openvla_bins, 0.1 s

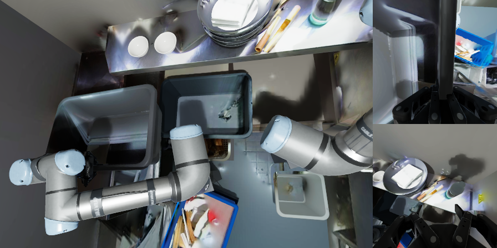R 372 -362 486, 12 -27 96, 92 -32 -21, 87. L -383 187 835, 29 16 94, 6 98 -18, 10. Camera 1206, -29 -21 -93

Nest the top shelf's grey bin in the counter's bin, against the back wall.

128 128 128 128 128 128 255 144 117 123 127 129 130 0
